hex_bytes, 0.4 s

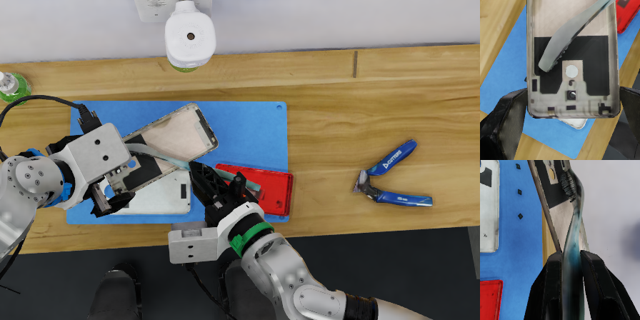R -10 728 113, -58 41 70, 0 -86 51, 14. L -114 742 117, 48 84 26, 48 -1 -87, 71. Camera 864, 6 98 18, 100 -6 0

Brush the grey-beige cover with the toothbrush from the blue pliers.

9097A38327DE817816FFF800800800800800800A24
